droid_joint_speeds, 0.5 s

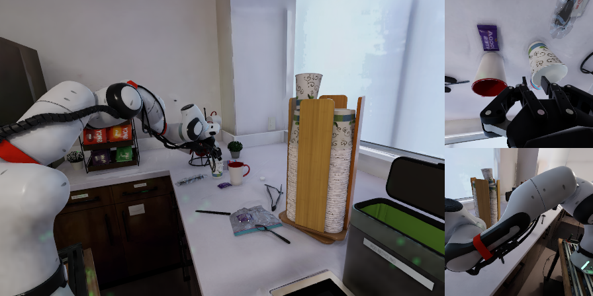R joints 43 52 -19 -73 6 154 31, 765 412 137, 49 10 -86, 0 99 12, 36. Camera 130 -562 511, 55 79 -27, 81 -58 -5

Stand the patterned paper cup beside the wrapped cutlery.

[-0.05, 0.16, 0.03, 0.19, 0.01, -0.03, 0.00, 0.59]
